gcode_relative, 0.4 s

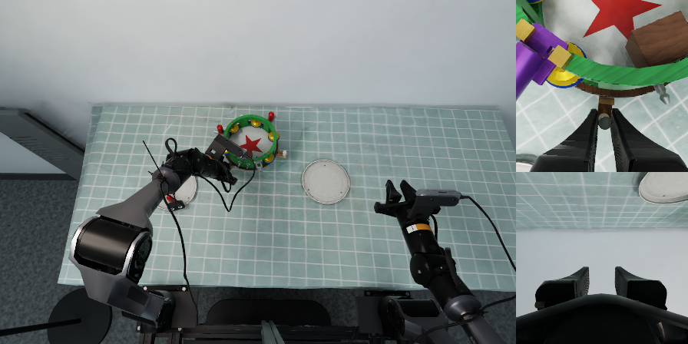R 293 -295 171, 92 0 -39, 0 100 0, 29. L 374 155 70, 34 -27 -90, -60 -80 2, 12. Camera 36 50 851, 39 1 -92, 2 -100 0

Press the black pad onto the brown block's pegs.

T1 G91 G1 X0.0 Y0.0 Z0.0 A0.0 B0.0 C0.0 S30.0
T2 G91 G1 X-0.4 Y-0.2 Z0.0 A0.0 B0.0 C0.0 S11.2
